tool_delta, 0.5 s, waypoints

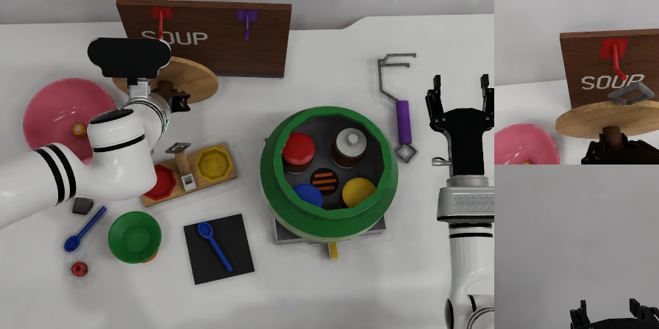R 308 863 405, 0 -12 99, 100 -7 -1, 62. L -126 923 415, 2 83 56, 100 0 -4, 24. Camera 1040, 0 95 31, 100 0 0

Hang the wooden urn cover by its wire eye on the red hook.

L505499507500500500476
